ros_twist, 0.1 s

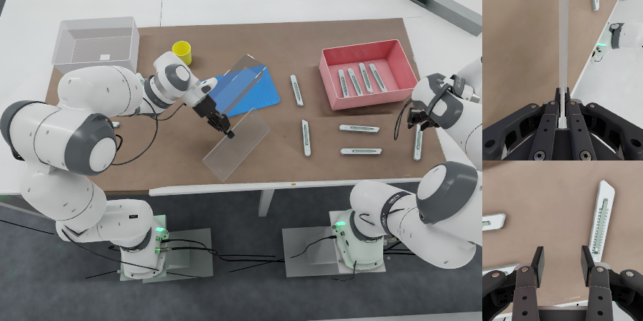R 315 -608 100, 4 1 -100, -25 -97 -2, 41. L 321 59 81, -53 -60 -60, -39 -46 80, 8. Camera -156 20 1026, 37 0 -93, -4 -100 -2

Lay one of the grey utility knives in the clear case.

right_twist: {linear: {x: -0.033, y: -0.099, z: -0.064}, angular: {x: -0.01, y: 0.08, z: -0.15}}
right_gripper: {position: 0.041}
left_twist: {linear: {x: 0.002, y: -0.001, z: -0.003}, angular: {x: 0.00, y: 0.00, z: 0.00}}
left_gripper: {position: 0.000}
